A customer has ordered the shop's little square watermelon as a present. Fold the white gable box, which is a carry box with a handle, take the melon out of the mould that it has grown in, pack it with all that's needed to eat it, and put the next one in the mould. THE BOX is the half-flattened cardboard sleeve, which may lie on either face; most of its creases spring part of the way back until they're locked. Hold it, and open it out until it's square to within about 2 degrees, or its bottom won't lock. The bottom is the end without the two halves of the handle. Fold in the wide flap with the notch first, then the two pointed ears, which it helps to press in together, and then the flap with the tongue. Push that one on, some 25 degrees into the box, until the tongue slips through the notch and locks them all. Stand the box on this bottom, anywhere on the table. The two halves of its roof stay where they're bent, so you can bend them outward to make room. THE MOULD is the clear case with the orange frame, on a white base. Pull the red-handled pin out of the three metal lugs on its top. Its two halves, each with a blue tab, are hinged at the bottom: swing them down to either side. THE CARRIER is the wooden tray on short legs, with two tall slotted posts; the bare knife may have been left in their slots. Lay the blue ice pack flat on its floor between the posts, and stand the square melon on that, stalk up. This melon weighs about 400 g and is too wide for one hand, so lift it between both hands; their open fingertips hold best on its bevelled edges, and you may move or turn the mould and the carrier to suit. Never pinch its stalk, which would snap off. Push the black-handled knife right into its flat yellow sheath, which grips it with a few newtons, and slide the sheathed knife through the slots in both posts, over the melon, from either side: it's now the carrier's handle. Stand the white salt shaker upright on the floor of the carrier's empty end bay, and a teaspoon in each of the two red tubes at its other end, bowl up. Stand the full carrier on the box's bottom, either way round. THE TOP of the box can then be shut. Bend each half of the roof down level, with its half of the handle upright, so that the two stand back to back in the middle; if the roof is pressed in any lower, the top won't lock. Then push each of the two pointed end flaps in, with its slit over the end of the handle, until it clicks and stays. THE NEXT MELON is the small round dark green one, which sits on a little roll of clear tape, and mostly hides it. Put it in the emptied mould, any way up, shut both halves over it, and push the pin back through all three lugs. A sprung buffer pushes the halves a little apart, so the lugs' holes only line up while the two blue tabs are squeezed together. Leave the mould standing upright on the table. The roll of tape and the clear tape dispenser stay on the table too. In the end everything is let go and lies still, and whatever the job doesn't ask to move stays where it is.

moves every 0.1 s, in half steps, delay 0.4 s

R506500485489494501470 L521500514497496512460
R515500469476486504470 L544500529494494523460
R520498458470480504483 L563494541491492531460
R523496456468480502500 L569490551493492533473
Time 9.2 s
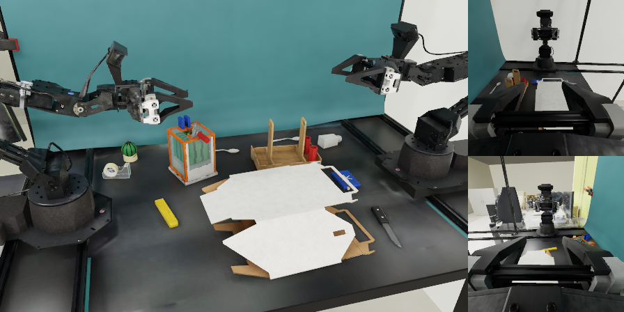C529 R560571477404492474474507596061 L477578457596502526526496404061

R518498466473484499500 L558488545493492525486
R518496466473484499500 L558488545493496525500
R517498468474486497500 L564484547491498524500
R516498465476486497500 L561484548490500522500
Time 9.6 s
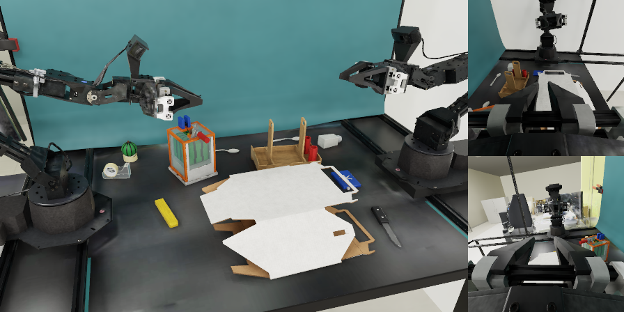C529 R563571471407486467464522591032 L486581462594521528530495405000

R519498462476484497500 L561494548482502520500
R519500462474484495500 L563502549478502519500
R518500466476486495500 L558504543481504517500
R519502464479486492500 L545520533485504517500
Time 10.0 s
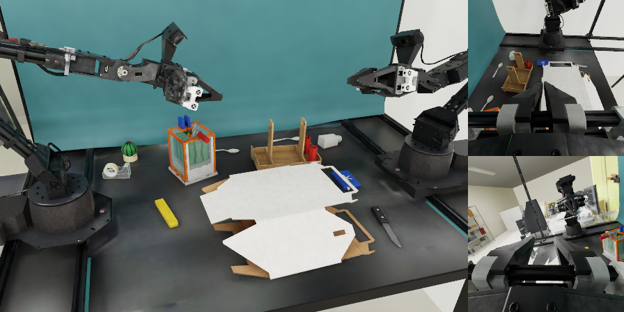C529 R566571465410482460456537582032 L497582468588539528531498405000

R519502464478486490500 L534538528487504517500
R520504458479486488500 L528550525487504517500
R512500472488492492500 L517526519493502510500
R512514472494494490500 L514526516493500509500
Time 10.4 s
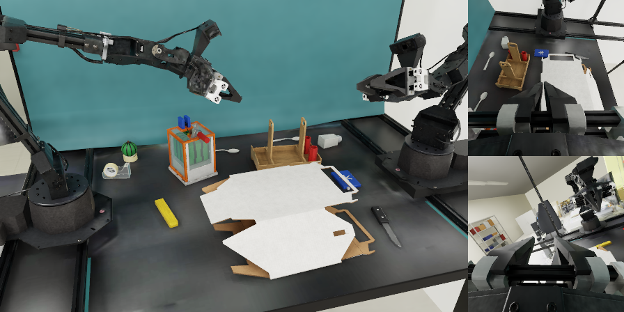C529 R569572459413479455451550572032 L506587474582553520529491405000

R513532470496494486500 L516536517491500510500
R520540460497490482500 L517550519488502513500
R515536469499492487500 L514532518492500508500
R509548482507498490500 L514532518492500508500
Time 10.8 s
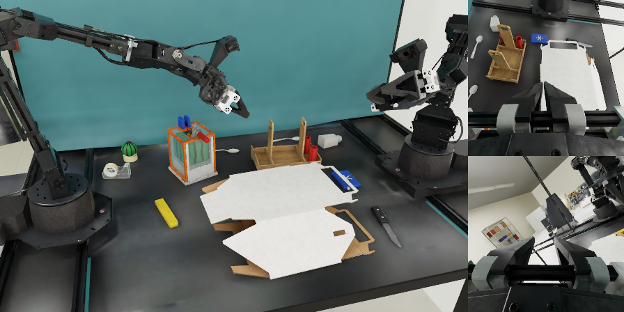C529 R572575452415482451452562562032 L510599477575565513528486405000

R508566488516500488500 L518540518492502508500
R509580484521498485500 L519552522489502511500
R507558490517498490500 L515532519492500506500
R507556491519498493500 L515532519492502506500
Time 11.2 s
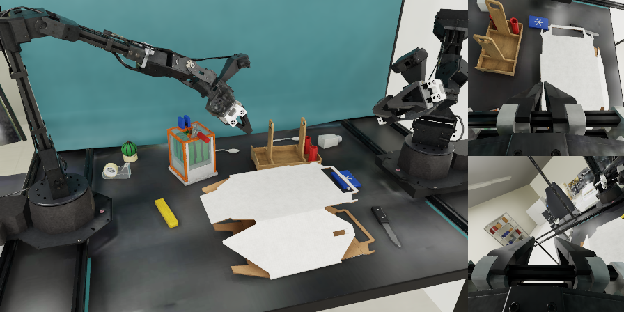C529 R574582447415489448455567559032 L512611478568573506529482406000

R507560490523500492500 L517540519492502508500
R508570488526500491500 L519552520489502509500
R507554491521498493500 L517530519493500504500
R504550495520500495500 L517532521491500504500
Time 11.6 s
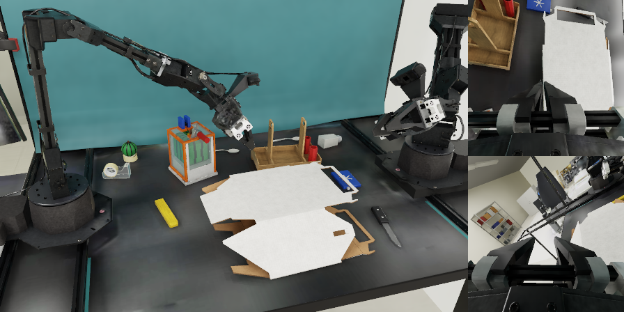C529 R575594444415502447460564566032 L514623479561579499529477407000

R504558495524500494500 L521538522490502506500
R507564491527500493500 L523550521488502507500
R506546493520500495500 L519528520493502502500
R506550493524500496500 L517516521496500499500
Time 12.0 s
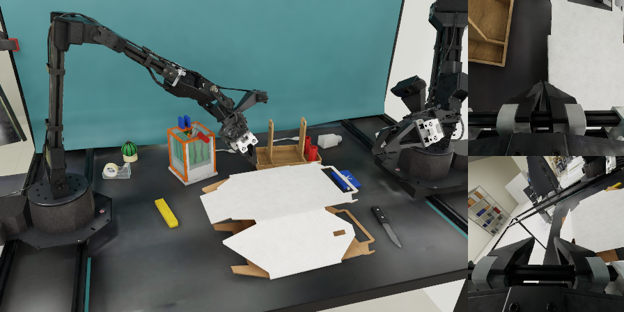C529 R576604443416513448463557573032 L516634480555583493529473408000

R505562491528500495500 L517514519494500498500
R506556487528500497500 L518510518496500499500
R504556485527500499500 L514494518
R504564485532502498500 L512478516502500494500
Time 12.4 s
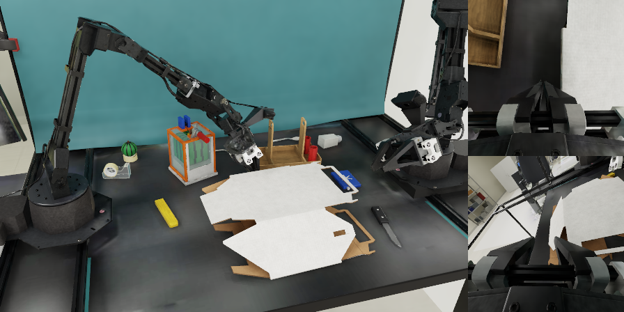C529 R577615442416526451467547582032 L518647481549586485530468410000

R506558487527502499500 L510470515502500492500
R506554487525500501500 L508472515502500492500
R504550487522500502500 L508472515504500493500
R503546488520500502500 L509472513504498495500
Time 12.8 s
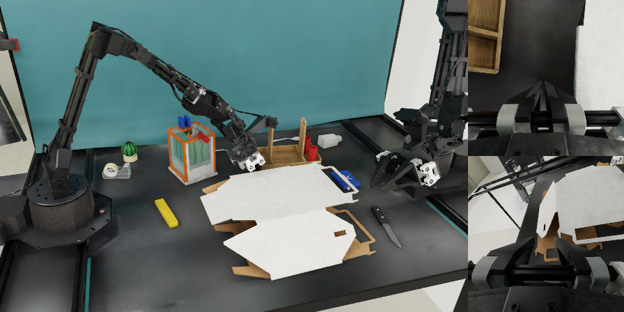C529 R578628440417538459469530590032 L519652482546587482531466411000

R503536490516500500500 L509472513504498495500
R502522494510500501500 L507476510504500495500
R502516494508500502500 L505484505
R502514492508500502500 L501490502
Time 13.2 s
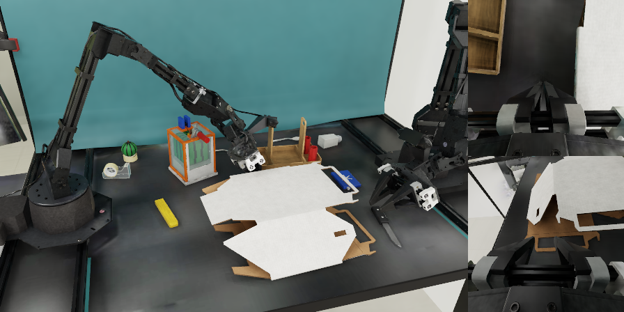C529 R579637438417543465469517594032 L519652482547587482530465411000

R502512494508500502500 L501496498
R501508496
R499506496503500503500
R501508496505500504500
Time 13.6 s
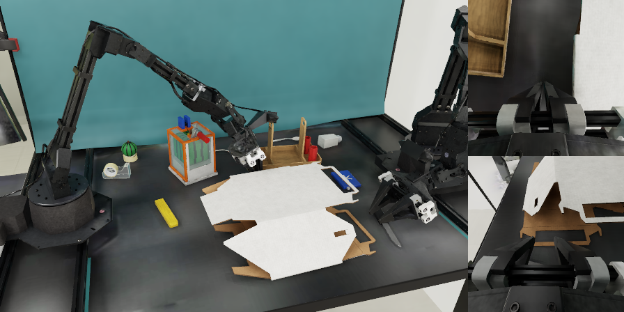C529 R579643437417547469470509595032 L520649484549586483530466411000

R502506494
R501500496
R499496498
R499492498
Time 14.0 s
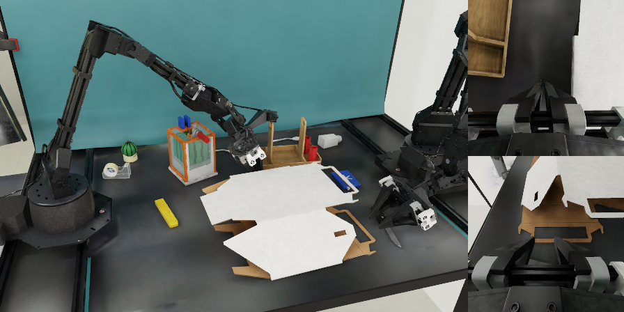C529 R579646437417547472470504595032 L520649484549586484530466411000

R499492496
R501490498
R499490498
R500492500
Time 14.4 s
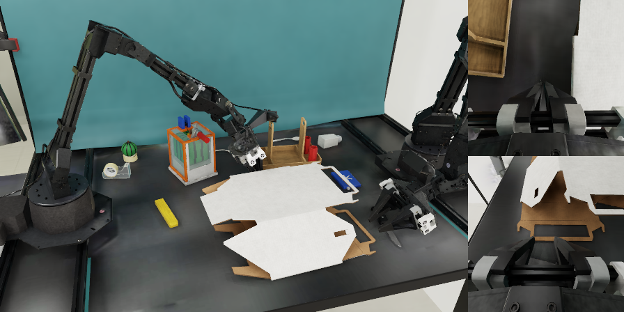C529 R580648437416548472470502595032 L520649484549586484530466411000

R501492498
R501494498
hold
hold
hold
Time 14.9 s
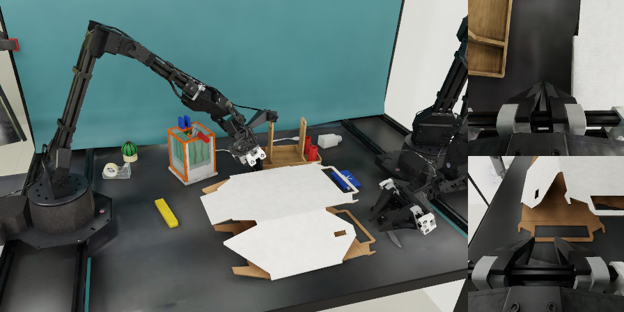C529 R579647436416547472470504595032 L520649484549586483530466411000

R484504500502500501500
R465508498
R448512500
R440516498504502499500
R440518498
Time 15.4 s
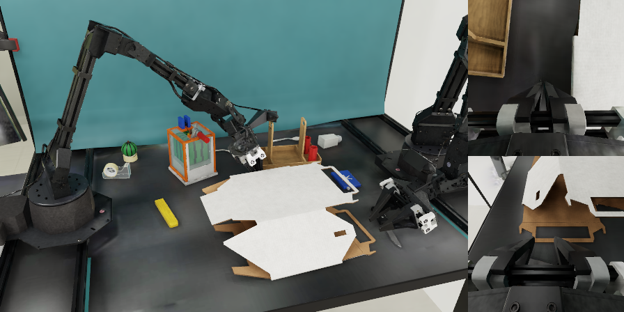C529 R579647435416546470469504595032 L520649484549586484530466411000

R441520496
R457526496
R471534498
R485538500
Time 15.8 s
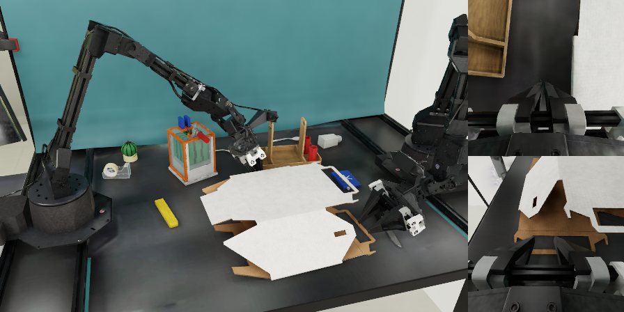C529 R571648435416547471469503595032 L520649484549586484530466411000

R492538500
R495530503
R496526505505502497500
R500526508507502496500 L504502485
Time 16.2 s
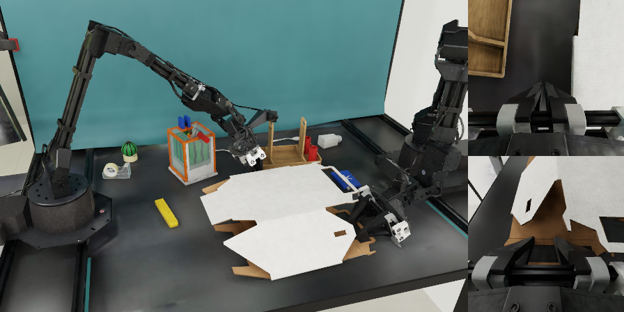C529 R565652434416546471468503595032 L520649484549586484530466411000

R502526509508502494500 L507506467
R502526509506502493500 L509496455
R502526509507502491500 L508486448
R504526509508502492500 L509478446498502499500
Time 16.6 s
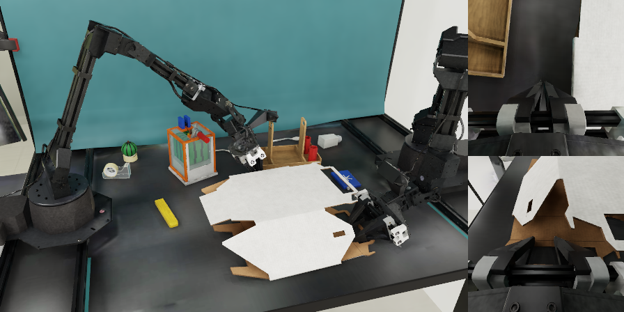C529 R564652433415543470469504595032 L520648484549586484530466411000

R501526511508502492500 L510476441
R503526511507500491500 L510476441499500496500
R503526511507500491500 L512478441500498492500
R503526511507500491500 L512480441501496490500
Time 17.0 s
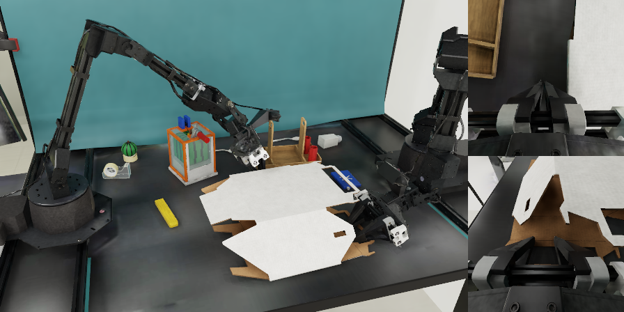C529 R564652433415543470469504595032 L522645479550585485530467410000

R503526511508502492500 L510482441501496490500
R503526511508502492500 L511484439501496490500
R505526512507502491500 L511486439501496490500
R505526512507502491500 L509494440500496492500
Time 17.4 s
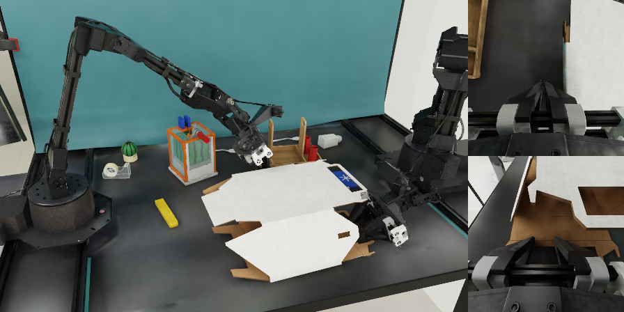C529 R564652433415543470469504595032 L525639472555582488529467410000

R505526512507502491500 L508502442
R505526512508502494500 L503508459
R505526512507502491500 L499510475
R503504511507502491500 L494514486
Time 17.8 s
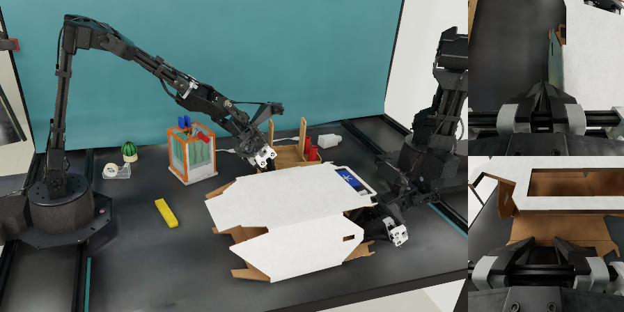C529 R564652433415543470469504595032 L527635464562578491529466411000

R505484512508502492500 L493514490
R525466513506502493500 L495512488
R544450514 L494512490
R533458530499500502500 L495512496
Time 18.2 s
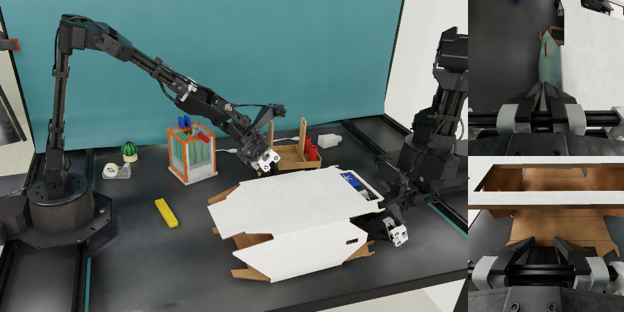C529 R564652433415544470469504595032 L529634460563577492529466410000

R513470551499500504500 L496508499
R481482574500502506500 L496508499
R465488581500502508500 L498506499
R462492577500502508500
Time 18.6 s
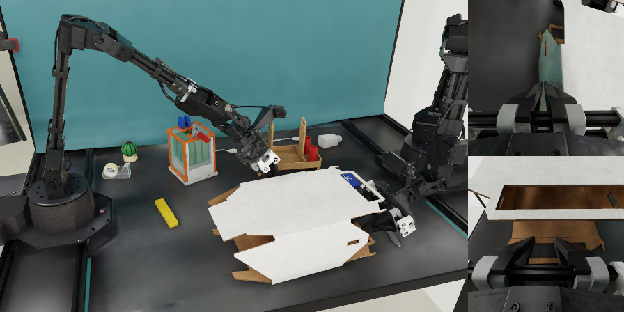C529 R570645435416546471468503595032 L528635459563577491529466411000

R466492567498502506500 L500506500
R474496557499500504500
R478498550
R482500543501502502500
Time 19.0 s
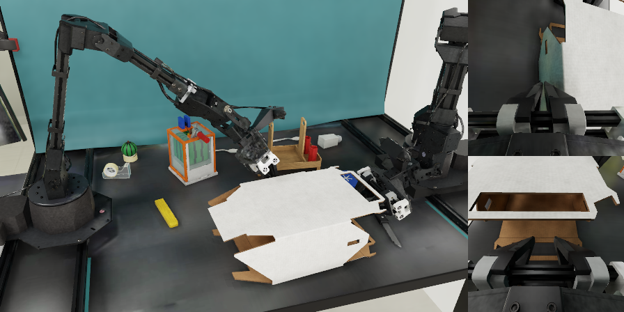C529 R566642447414542471469502595032 L528635458562578491529466411000

R486500535
R491502524
R494506523500500500500
R494506523
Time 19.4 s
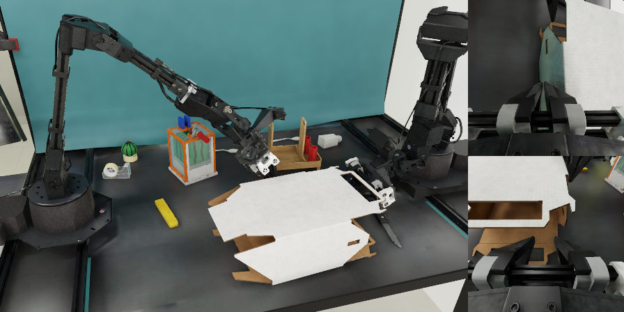C529 R561641455413539470469503595032 L528636458562578491529466411000

R493506525
R495508524
R495508524
R494506523502504501500
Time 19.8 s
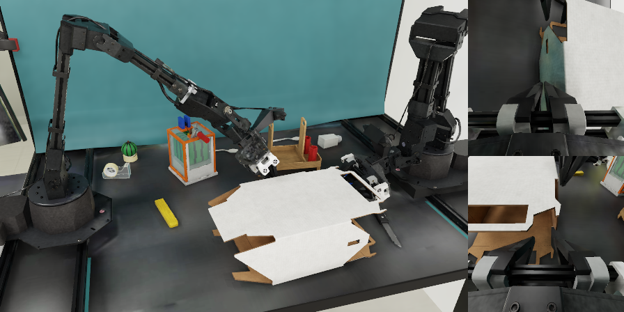C529 R559640458412537469468503595032 L528636458562578491529466411000

R495506517
R499506510
R502508509
R502508509
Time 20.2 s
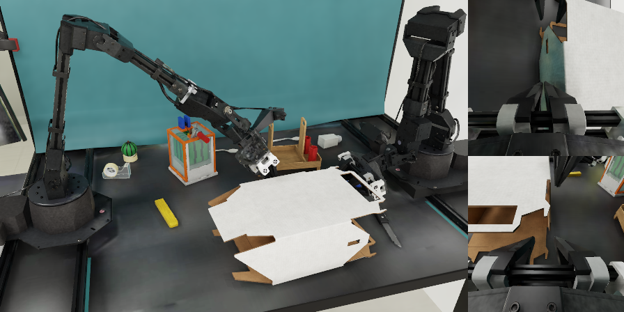C529 R558640461412537469468503595032 L528636458562578491529466411000

R502508507
R502508509
R502508509
R502506507
R499502504
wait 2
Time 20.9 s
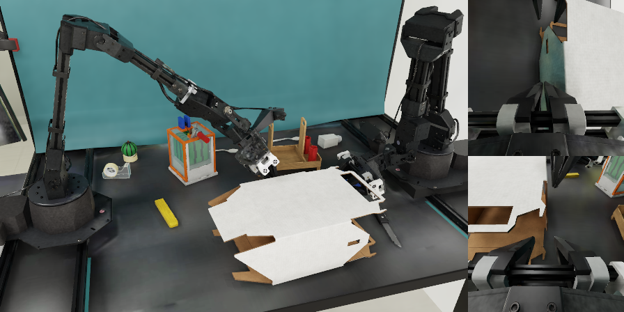C529 R558640462412537470469503595032 L528636458562578491529466411000

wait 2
R490500499497498510500
R481500495495496519500
R465496490490496528500
R454492485486494534500
R443492480489496526500
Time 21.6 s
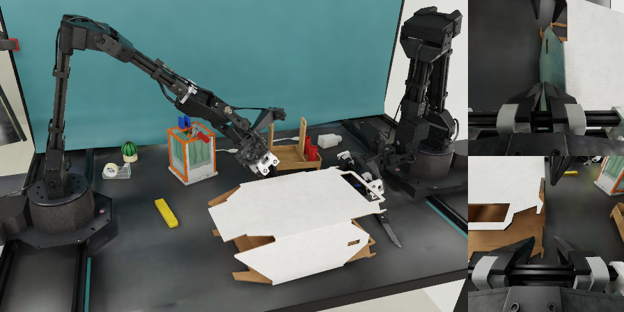C529 R558641462412537471469502595032 L528636458562578491529466411000

R439494479494498515500
R458494480496498507500
R461496483
R462494481
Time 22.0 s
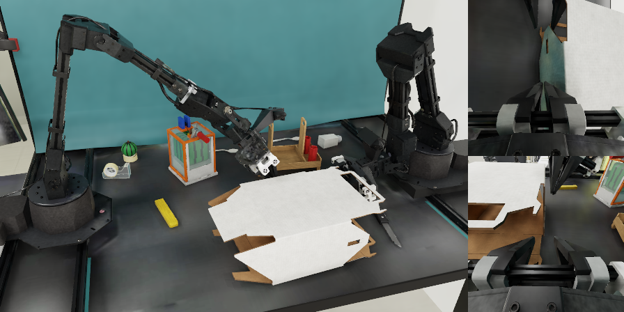C529 R552641461408521467467502594032 L528636458562578491529466411000

R461492483
R466488486
R476484489
R478482490
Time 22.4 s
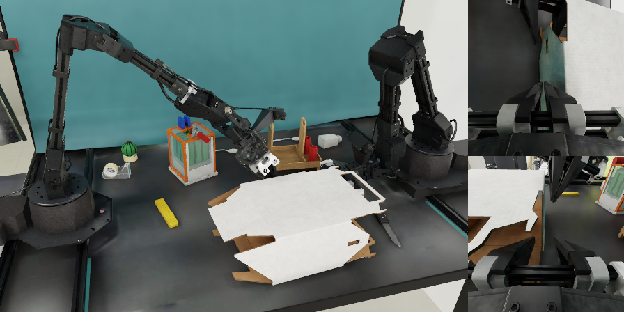C529 R545642459408520467466502594032 L528636458562578491529466411000

R477482487
R477484487
R476482489
R474482489
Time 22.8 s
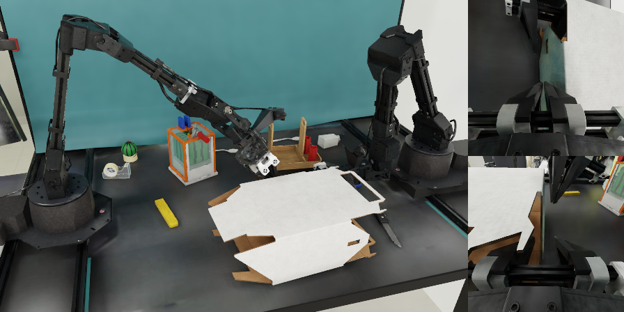C529 R541643458408520467466502594032 L528636458562578491529466411000

R479484492
R484480491498498506468
R490482493498498506468
R490482493498500506482
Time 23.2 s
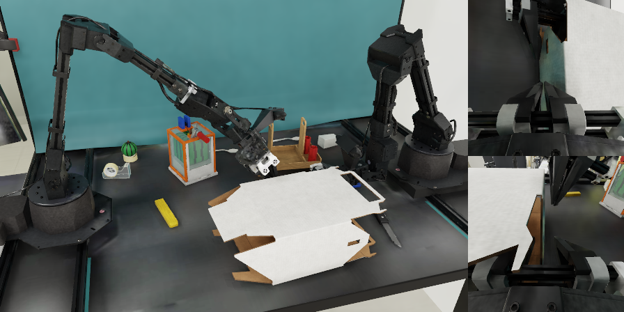C529 R539643457408520467466502594032 L528636458562578491529466411000

R490482493498500506500
R490480493498500506500
R493484494
R497488497
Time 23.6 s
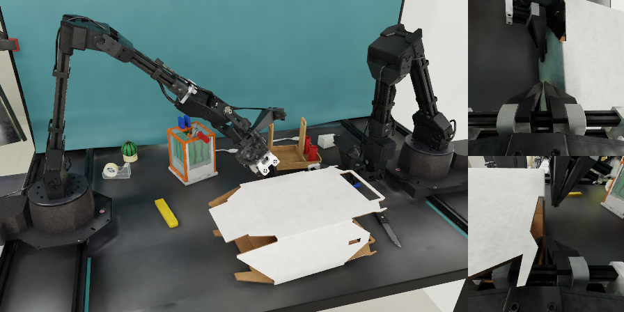C529 R538643456408521466466502594003 L528636458562578491529466411000

R497494497
R499496498
hold
hold
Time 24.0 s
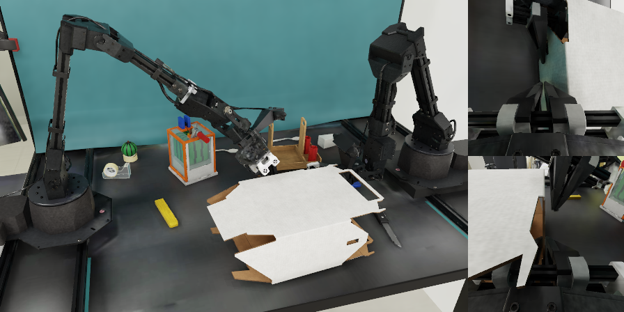C529 R537641456408519466466502594003 L528636458562578491529466411000

hold
hold
L491482516
L487462532
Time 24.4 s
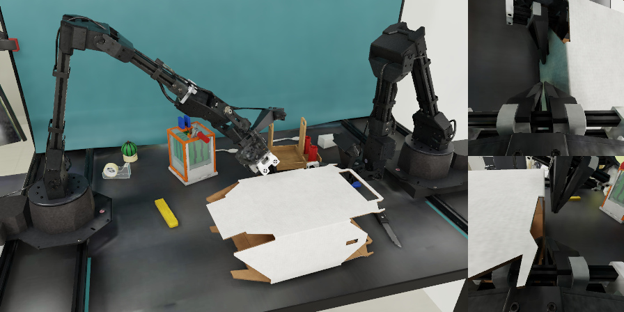C529 R537641456408518466466502594003 L528636458562578491529466411000

L478436535505492491540
L469420535508486486540
L467426522508486486540
R505502512499502504498 L461438499507484481530
R509502527496506505498 L457442484509480476516
R511508528497506503498 L464456480508484479506
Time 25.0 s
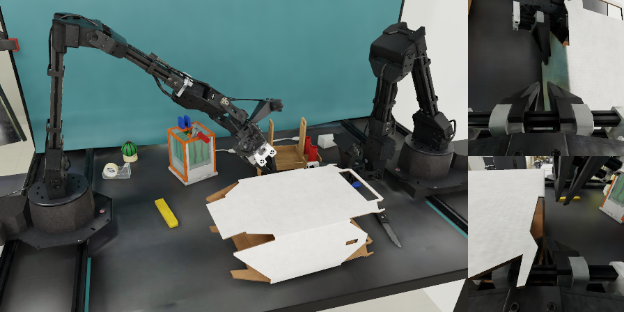C529 R537641456408518467466502594003 L525627462565576493530467410031

R513514541499508504498 L464460467508486477500
R517516550499510504498 L456460465507482475500
R515516542499508502498 L464470473505486481500
R514514539499508502498 L459478468504488478500
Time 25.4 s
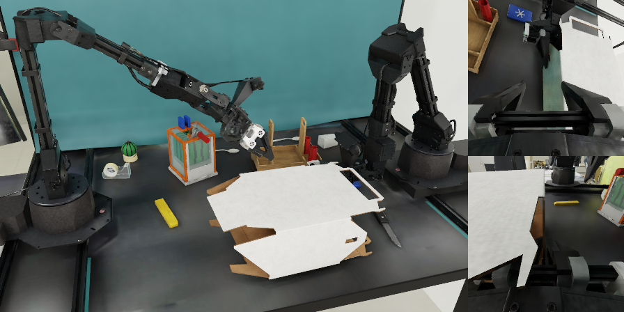C529 R537639457406513467467503595003 L520616461574567504534468412060

R516516538499508502498 L451480461504486472500
R514516531500506500498 L461488468505490476500
R511514520 L459498461508496477500
R509514511 L448508456507492475500
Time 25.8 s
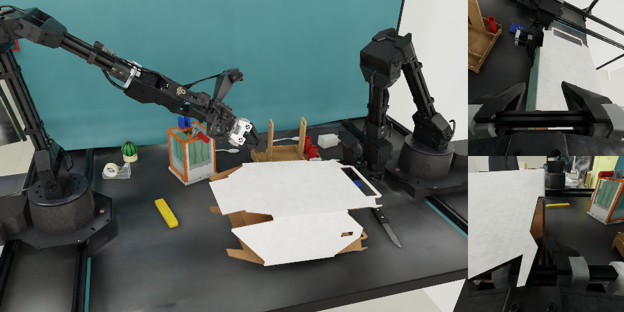C529 R538639463405508471471503596003 L514608456582555514538466414060

R510516509502502494498 L450508457506492479500
R510516509502502494498 L447510454505496476500
R510516507502500492498 L443512453503498474500
R507510506 L444514455505498476500
